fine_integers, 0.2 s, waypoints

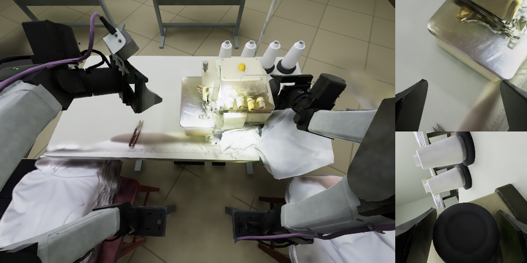R 470 -264 92, 90 12 -42, -42 -1 -91, 71. L 353 146 211, 52 -74 -43, -81 -59 3, 87. Camera 68 -3 554, 41 3 -91, 3 -100 -2
46981,-26363,9236,-15588,14318,-8689,7115,35276,14583,21098,20585,-10224,12827,8652

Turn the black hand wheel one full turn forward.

46852,-26276,9054,-16066,14768,-8091,2990,35246,14574,21109,20571,-10237,12842,8669
